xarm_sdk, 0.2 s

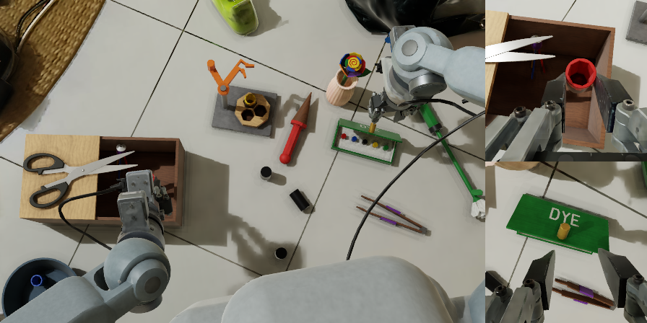R 367 -283 139, -12 1 -99, -9 -100 0, 41. L 313 198 214, 58 -3 -82, -5 -100 0, 24. Camera 115 53 1435, 16 -3 -99, -17 -99 0
right.set_servo_cartesian([367.4, -283.3, 138.8, -179.9, 7.1, -5.0])
right.set_gripper_position(346)
left.set_servo_cartesian([312.9, 198.2, 214.4, -179.9, -35.2, -2.7])
left.set_gripper_position(197)

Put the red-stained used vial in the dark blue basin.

right.set_servo_cartesian([367.6, -283.3, 139.0, -179.8, 7.1, -4.9])
right.set_gripper_position(349)
left.set_servo_cartesian([280.2, 253.5, 216.5, -179.3, -35.2, -2.6])
left.set_gripper_position(0)
